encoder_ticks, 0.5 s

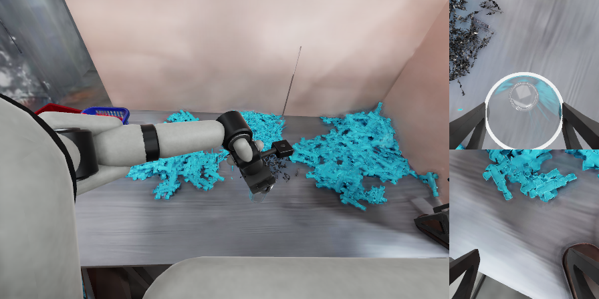R joints 49 53 62 -121 26 40 -64, 339 -467 114, 52 33 -79, 42 -90 -10, 84. L joints -49 27 -70 -102 44 56 -8, 440 -43 123, 13 -37 -92, -94 -34 0, 66. Torso joints 599. Base. Camera 64 59 642, 69 0 -72, 1 -100 0
2611,2656,2750,669,2342,2502,1315,84,1494,2355,1248,885,2545,2690,1962,66,599,0,0,2048

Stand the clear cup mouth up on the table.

2590,2618,2718,799,2187,2335,1307,89,1529,2329,1232,944,2497,2650,1960,64,599,0,0,2048
